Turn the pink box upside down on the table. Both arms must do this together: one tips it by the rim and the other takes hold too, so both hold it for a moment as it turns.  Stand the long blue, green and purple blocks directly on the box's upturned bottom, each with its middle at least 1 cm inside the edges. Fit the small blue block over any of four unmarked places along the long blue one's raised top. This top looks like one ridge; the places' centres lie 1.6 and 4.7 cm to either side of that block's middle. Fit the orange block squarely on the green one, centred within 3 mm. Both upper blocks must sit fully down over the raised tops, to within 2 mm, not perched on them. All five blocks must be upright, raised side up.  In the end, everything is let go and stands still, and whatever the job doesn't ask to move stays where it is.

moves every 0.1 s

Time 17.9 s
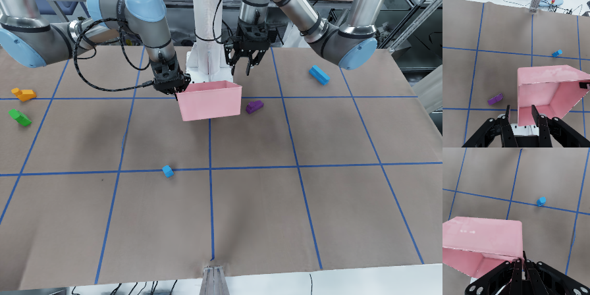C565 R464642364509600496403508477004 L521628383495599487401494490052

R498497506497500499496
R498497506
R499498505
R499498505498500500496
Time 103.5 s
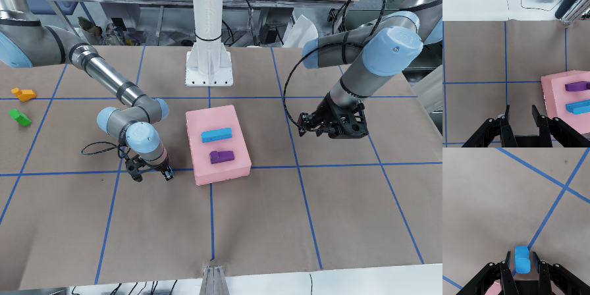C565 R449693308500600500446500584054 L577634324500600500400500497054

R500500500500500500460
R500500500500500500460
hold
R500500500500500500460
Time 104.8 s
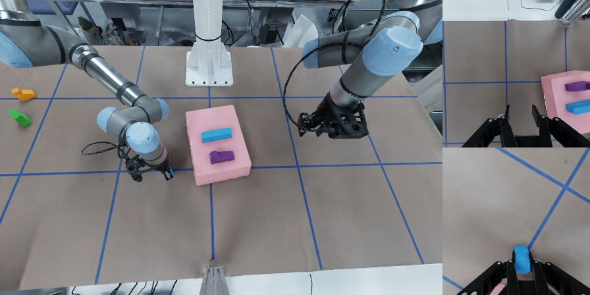C565 R449693308500600500446500584031 L577634324500600500400500497054

R500482500
R500479500
R499476499
R499476499
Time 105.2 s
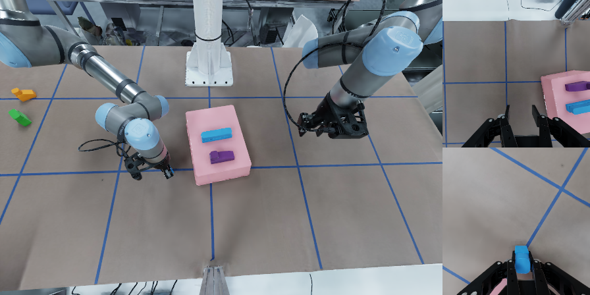C565 R450688309500600500446500584031 L577634324500600500400500497054

R498475499
R498476500
R499476500
R499476500
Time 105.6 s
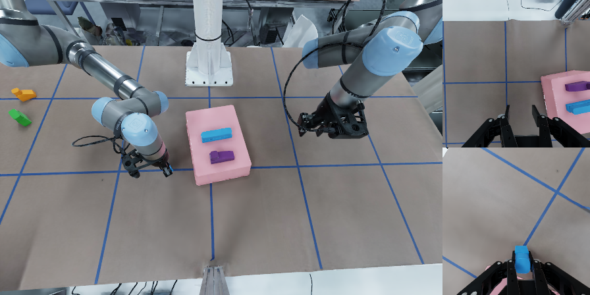C565 R450683309500600500446500584031 L577634324500600500400500497054

R500476500
R500476500
R501476501
R503475501
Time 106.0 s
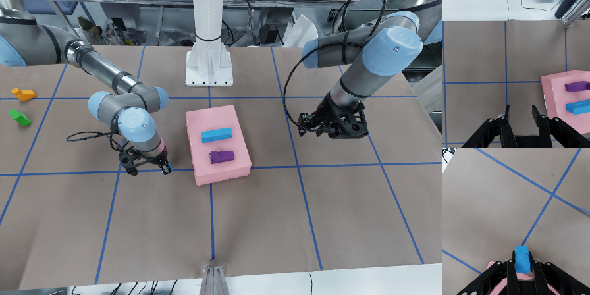C565 R450677309500600500446500584031 L577634324500600500400500497054

R504474501
R504475501
R505475501
R505475502
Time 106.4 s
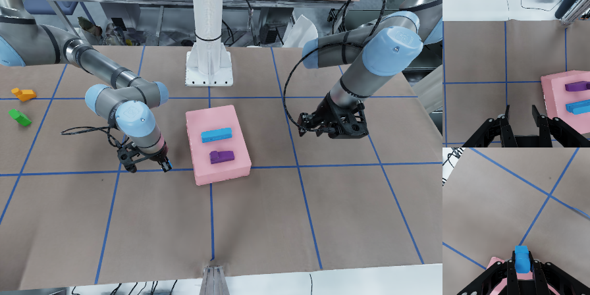C565 R452672310500600500446500584031 L577634324500600500400500497054

R506475502
R506476502
R506476502
R507476503
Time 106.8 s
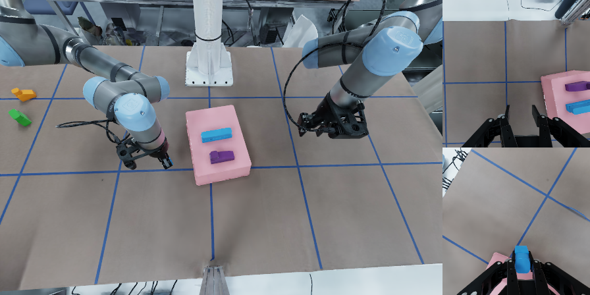C565 R453667311500600500446500584031 L577634324500600500400500497054

R508476503
R508477503
R509477504
R510477504
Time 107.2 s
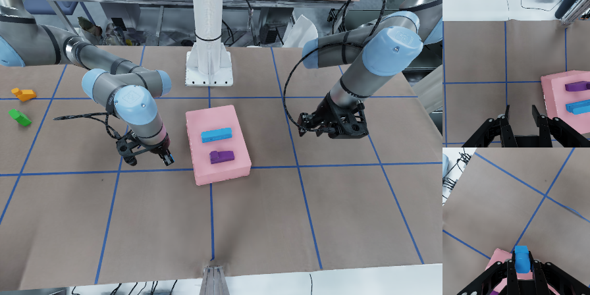C565 R455662312500600500446500584031 L577634324500600500400500497054

R511477505
R510479505
R511479506
R512480506
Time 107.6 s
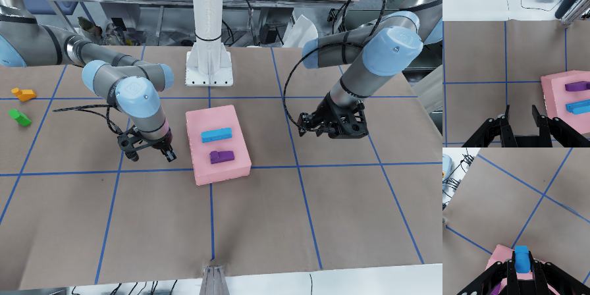C565 R458657314500600500446500584031 L577634324500600500400500497054

R513480507
R513481507
R510486505
R507490504
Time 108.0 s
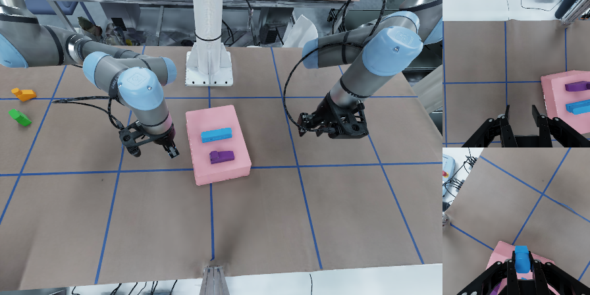C565 R461653315500600500446500584031 L577634324500600500400500497054

R505495503
R503497502
R502498501
hold
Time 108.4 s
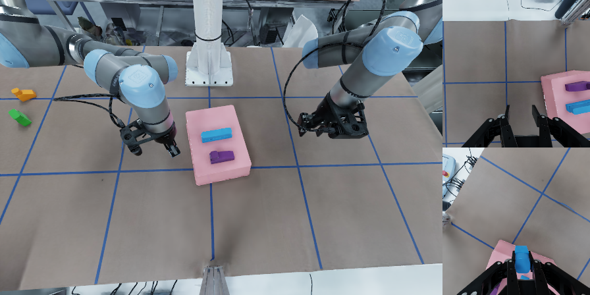C565 R462652315500600500446500584031 L577634324500600500400500497054

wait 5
R506501503500501500490
R525504511500505500490
R552506523500510501490
R581509538500516501490
